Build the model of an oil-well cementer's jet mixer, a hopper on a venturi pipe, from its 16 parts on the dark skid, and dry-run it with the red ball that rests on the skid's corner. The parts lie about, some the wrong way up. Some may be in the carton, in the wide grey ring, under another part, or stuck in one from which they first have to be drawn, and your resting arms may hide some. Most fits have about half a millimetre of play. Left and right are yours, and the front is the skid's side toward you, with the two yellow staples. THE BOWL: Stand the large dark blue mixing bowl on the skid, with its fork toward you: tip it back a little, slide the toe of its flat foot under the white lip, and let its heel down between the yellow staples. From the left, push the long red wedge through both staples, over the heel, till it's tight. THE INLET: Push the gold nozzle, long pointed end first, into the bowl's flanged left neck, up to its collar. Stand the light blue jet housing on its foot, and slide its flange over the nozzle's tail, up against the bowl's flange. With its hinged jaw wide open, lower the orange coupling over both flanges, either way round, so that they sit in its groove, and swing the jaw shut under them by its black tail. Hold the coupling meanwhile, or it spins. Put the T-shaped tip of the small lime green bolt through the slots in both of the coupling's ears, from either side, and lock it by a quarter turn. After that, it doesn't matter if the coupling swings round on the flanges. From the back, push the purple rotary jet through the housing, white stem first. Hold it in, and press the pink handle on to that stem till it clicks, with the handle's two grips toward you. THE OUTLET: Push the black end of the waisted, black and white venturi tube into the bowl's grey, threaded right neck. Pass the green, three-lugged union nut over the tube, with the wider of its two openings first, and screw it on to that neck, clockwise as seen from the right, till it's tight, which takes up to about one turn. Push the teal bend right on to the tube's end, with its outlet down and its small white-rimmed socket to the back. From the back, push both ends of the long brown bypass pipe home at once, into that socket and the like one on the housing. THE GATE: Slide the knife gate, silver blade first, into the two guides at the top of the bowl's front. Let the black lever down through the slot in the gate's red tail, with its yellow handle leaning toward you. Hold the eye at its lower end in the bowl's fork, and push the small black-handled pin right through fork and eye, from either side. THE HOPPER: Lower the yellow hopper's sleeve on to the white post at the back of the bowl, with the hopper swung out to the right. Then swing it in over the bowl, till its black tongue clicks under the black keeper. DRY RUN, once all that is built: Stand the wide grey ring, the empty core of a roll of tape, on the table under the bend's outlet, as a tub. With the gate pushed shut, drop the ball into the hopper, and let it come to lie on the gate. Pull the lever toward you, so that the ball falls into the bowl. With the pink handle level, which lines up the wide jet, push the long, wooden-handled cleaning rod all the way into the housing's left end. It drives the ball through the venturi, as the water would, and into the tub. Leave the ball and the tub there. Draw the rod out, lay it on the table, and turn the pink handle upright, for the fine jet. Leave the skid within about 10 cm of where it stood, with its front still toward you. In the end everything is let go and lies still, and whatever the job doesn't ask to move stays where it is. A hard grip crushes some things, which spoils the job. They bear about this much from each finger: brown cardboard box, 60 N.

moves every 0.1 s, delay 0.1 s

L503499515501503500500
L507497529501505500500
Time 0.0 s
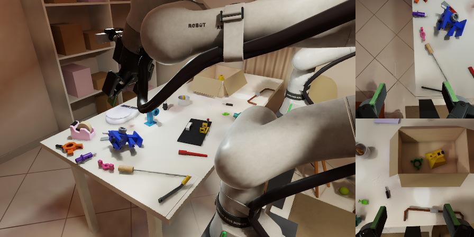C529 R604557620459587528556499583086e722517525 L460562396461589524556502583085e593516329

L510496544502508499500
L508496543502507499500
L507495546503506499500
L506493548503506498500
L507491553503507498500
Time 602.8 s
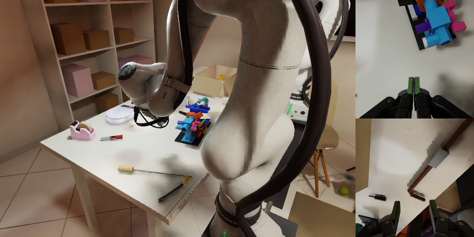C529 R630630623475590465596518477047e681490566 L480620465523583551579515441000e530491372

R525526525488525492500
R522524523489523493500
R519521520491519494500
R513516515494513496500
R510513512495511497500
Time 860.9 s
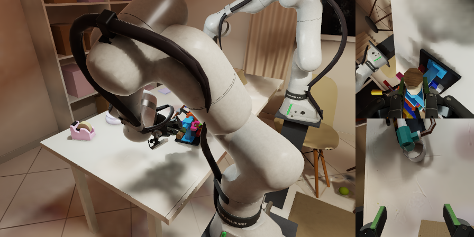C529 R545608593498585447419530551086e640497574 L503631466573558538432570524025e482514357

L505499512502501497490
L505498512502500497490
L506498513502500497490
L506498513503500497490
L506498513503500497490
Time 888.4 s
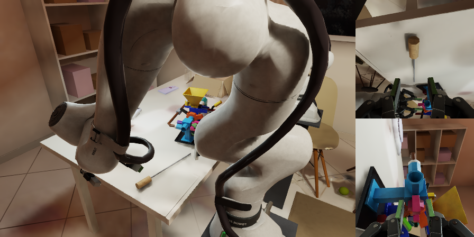C529 R515632475439499579500400499034e612569504 L462630407540582542426502568044e513498333

R497499500498497499500
R497499500498497500500
R498499501499497500500
hold
R502503501
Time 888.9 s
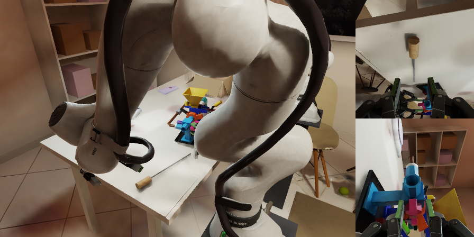C529 R514631474437500578500400500034e612567504 L462630407540582542426502568044e513498333

R503504500
R503503500
R502502500
hold
hold
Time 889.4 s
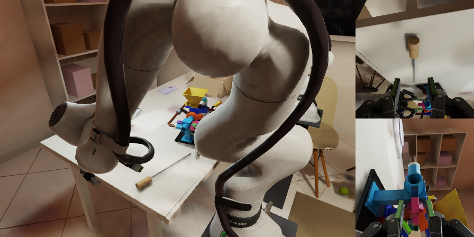C529 R515631475436500577500400499034e611565505 L462630407540582542426502568044e513498333

hold
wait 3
R500501500500501499466
R500500499500501500466
R500500499500501500469
R500500499500501500478
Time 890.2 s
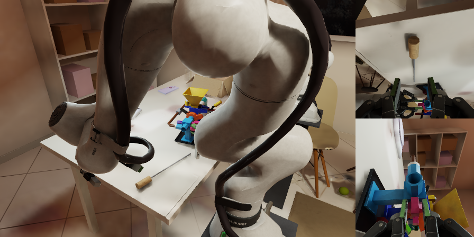C529 R515631475436500577500400500023e611565505 L462630407540582542426502568044e513498333

R500501499500500500486
R500501499500500500488
R500501499500500500488
R500501499500500500488
R500501499
R500501499
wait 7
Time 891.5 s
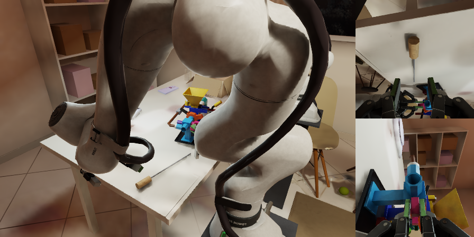C529 R514631475437500577500400500013e612565505 L462630407540582542426502568044e513498333

hold
R500499500493500502490
R500497500486500505490
R500495501478500508490
R500494501473499508490
R501493502471498508490
R501493502471497508490
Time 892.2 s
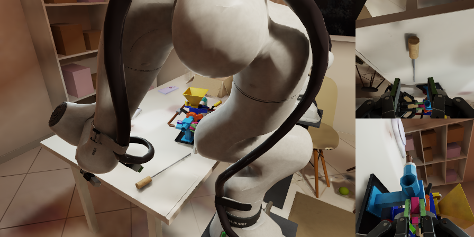C529 R514630475438508578509402517013e611562506 L462630407540582542426502568044e513498333

R502493503471496509490
R502493503471496510490
R502493504471495510490
R503493504471495510490
R503493505471495510490e498446537
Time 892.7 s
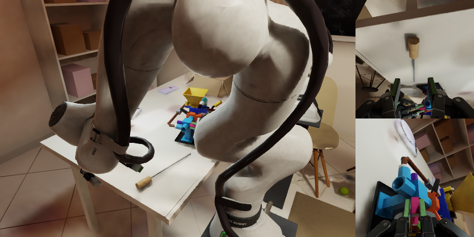C529 R514628476437523574519412544013e607551513 L462630407540582542426502568044e513498333

R503493505471495511490e501448537
R504493506471496511490
R504493507471496511490
R504493508471496511490
R504493508471496511490
